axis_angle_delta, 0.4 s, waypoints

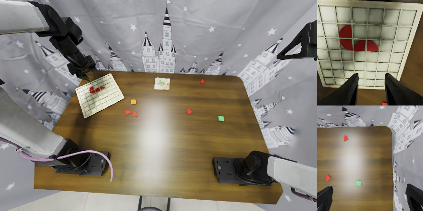R 277 -359 299, 46 0 -89, -2 -100 -1, 90. L 362 349 97, -2 -1 -100, 63 -78 -1, 33. Camera 30 -3 480, 45 4 -89, 5 -100 -2

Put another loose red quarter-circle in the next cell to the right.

right position: 0.0 0.0 0.0
left position: -0.1 0.0 0.0; rotation: 0.09 -0.97 -0.21 0.3; gripper: 3.3
